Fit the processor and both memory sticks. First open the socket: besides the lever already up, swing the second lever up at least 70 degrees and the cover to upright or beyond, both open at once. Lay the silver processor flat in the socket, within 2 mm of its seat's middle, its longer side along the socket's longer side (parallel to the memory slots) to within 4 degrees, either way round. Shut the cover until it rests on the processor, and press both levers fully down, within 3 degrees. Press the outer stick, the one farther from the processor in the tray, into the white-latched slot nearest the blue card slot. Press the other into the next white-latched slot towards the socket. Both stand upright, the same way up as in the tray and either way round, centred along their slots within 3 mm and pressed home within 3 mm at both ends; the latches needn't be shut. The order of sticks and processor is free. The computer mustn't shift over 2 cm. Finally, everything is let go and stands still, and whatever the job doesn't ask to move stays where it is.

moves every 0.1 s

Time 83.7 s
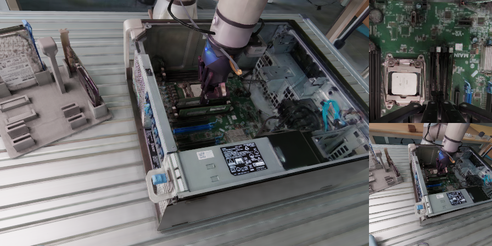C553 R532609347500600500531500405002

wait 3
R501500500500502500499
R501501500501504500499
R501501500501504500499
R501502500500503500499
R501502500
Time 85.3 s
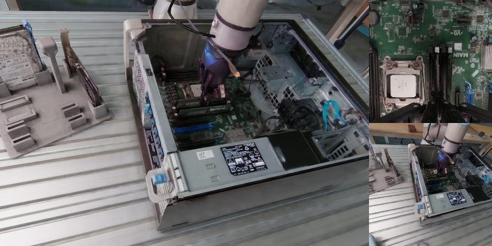C553 R532610347500600500528500404002

R500501500
hold
R500501500
R500501500
R500502500
hold
R500502500
R500502500
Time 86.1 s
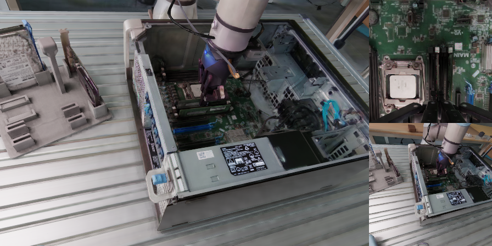C553 R532611347500600500528500404002

R500502500
R500503500
R500503500
R500503500
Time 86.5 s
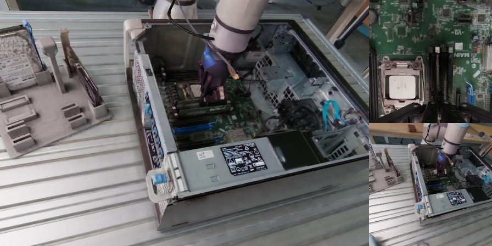C553 R532612347500600500528500404002

R500503500
R500503500
R500502500
hold
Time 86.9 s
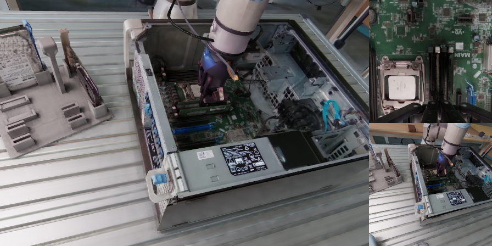C553 R532612347500600500528500404002

R500501500
R500501500
hold
R500501500
hold
R500501500
hold
R500501500
hold
R500501500
hold
R500501500
hold
R500501500
R500501500
R500500500
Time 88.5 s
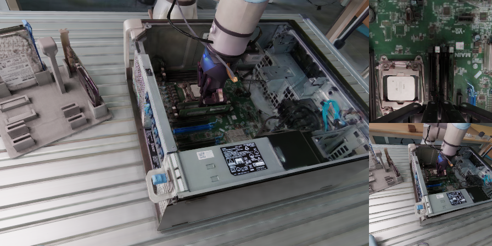C553 R532613347500600500528500404002

hold
R500499501
R500498501
R500497501
R500496501
R500496499
R500497498
R501498497
